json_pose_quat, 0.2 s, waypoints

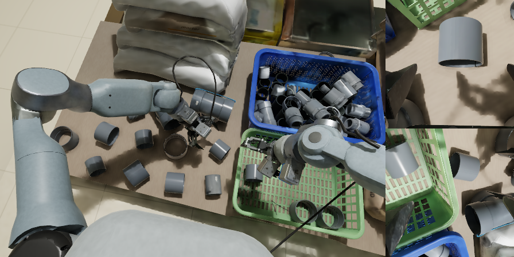R 365 -167 239, 18 32 -93, 17 92 35, 98. L 427 -20 104, -13 -59 -80, -86 47 -21, 96. Camera 107 -6 1026, 36 7 -93, 18 -98 0
{"right": {"position": [0.365, -0.167, 0.239], "rotation": [0.074, 0.102, 0.977, 0.171], "gripper": 0.098}, "left": {"position": [0.427, -0.020, 0.104], "rotation": [0.207, 0.456, -0.832, 0.238], "gripper": 0.096}}

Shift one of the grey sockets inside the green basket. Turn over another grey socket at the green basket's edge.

{"right": {"position": [0.334, -0.196, 0.229], "rotation": [0.144, 0.054, 0.969, 0.191], "gripper": 0.097}, "left": {"position": [0.428, -0.020, 0.094], "rotation": [0.206, 0.457, -0.832, 0.238]}}
